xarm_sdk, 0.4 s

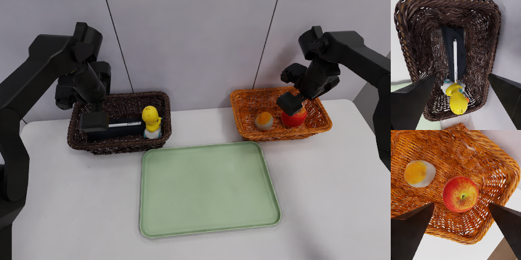R 518 -350 115, 15 -9 -98, 45 -88 15, 86. L 525 225 165, 28 -2 -96, 96 -1 28, 85. Camera 54 25 667, 59 -6 -80, -11 -99 0
right.set_servo_cartesian([518.3, -350.2, 115.4, 171.4, -5.4, 28.2])
right.set_gripper_position(847)
left.set_servo_cartesian([525.2, 224.9, 165.1, 163.8, 0.9, 89.0])
left.set_gripper_position(840)

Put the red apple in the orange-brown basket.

right.set_servo_cartesian([515.7, -346.9, 136.4, 170.8, -6.5, 28.1])
right.set_gripper_position(850)
left.set_servo_cartesian([525.3, 225.1, 164.8, 163.8, 0.9, 88.9])
left.set_gripper_position(850)
